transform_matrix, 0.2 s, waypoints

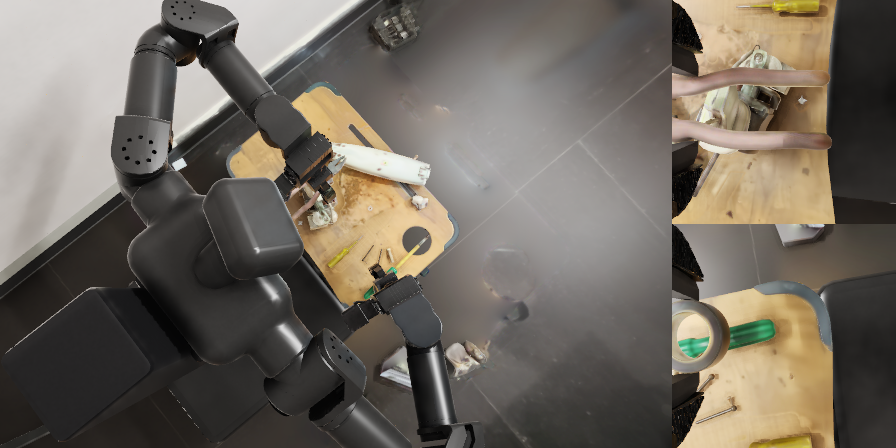R 229 -221 82, 2 7 -100, 15 99 7, 56. L 252 80 186, 0 -4 -100, -6 100 -4, 52. Camera 126 -145 1460, 8 9 -99, 77 -64 0
right matrix: -0.989 0.147 0.016 0.229 0.148 0.986 0.072 -0.221 -0.006 0.073 -0.997 0.082; gripper: 0.056
left matrix: -0.998 -0.058 -0.002 0.252 -0.058 0.998 -0.038 0.080 0.005 -0.037 -0.999 0.186; gripper: 0.052

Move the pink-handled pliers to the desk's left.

right matrix: -0.980 0.199 0.009 0.206 0.199 0.978 0.058 -0.200 0.003 0.058 -0.998 0.068; gripper: 0.040
left matrix: -0.999 -0.042 -0.004 0.248 -0.042 0.998 -0.038 0.110 0.005 -0.038 -0.999 0.185; gripper: 0.030
